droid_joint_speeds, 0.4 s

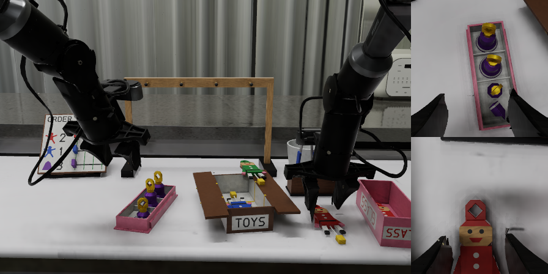R joints 5 110 -63 3 33 -3, 389 -254 29, 26 5 -96, 12 -99 -2, 46. L joints -28 96 -57 8 24 -15, 360 109 115, 50 -18 -85, -34 -94 0, 50. Camera -271 -71 323, 97 5 -25, 5 -100 0

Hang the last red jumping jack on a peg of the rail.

[0.01, 0.01, 0.00, -0.01, -0.01, 0.01, 0.54, 0.00, 0.00, 0.00, 0.00, 0.00, 0.00, 0.50]
